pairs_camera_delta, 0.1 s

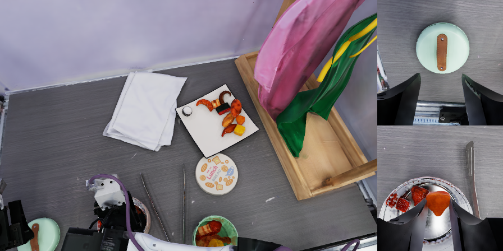R -172 229 664, -17 -31 94, 96 -27 8, 31. L -431 278 605, -8 16 98, 96 -24 11, 57. Camera 769, 0 -43 -90

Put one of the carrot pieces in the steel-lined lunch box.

R: position x=-6 y=+8 z=+26 rotation rx=-0.2 ry=-1.6 rz=+0.2 grip=-31 | L: position x=+0 y=+0 z=+0 rotation rx=+0.0 ry=+0.0 rz=+0.1 grip=+1
